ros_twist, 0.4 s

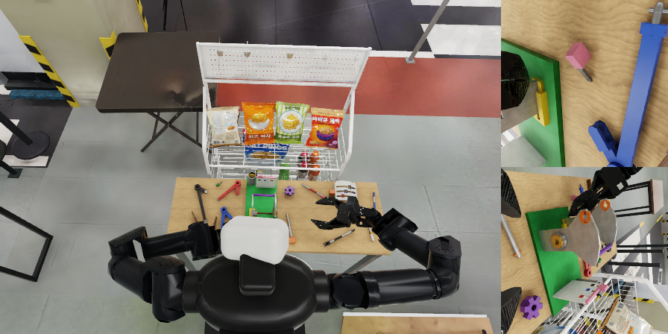R 370 -254 146, 31 83 -46, 94 -35 1, 80. L 353 9 38, 46 -53 -71, 89 29 36, 0. Camera -112 20 1347, 50 -1 -86, 0 -100 1

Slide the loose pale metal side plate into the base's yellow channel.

right_twist: {linear: {x: 0.000, y: 0.000, z: 0.000}, angular: {x: 0.00, y: 0.00, z: 0.00}}
right_gripper: {position: 0.080}
left_twist: {linear: {x: 0.026, y: -0.001, z: 0.000}, angular: {x: 0.00, y: 0.00, z: 0.00}}
left_gripper: {position: 0.000}
